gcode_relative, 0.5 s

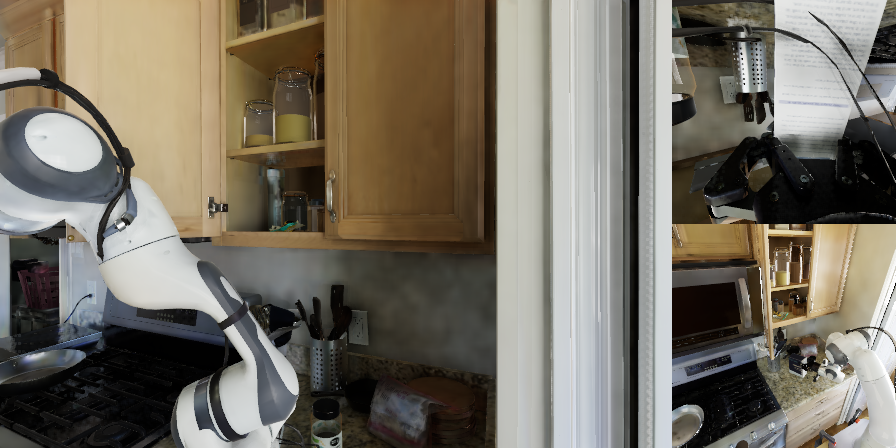R 666 11 183, 87 49 0, -49 87 1, 64. Camera 42 -482 546, 89 45 -1, 45 -89 0

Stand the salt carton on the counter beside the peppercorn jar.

G91 G1 X-25.1 Y-13.2 Z-21.7 A0.0 B0.0 C0.0 S24.0
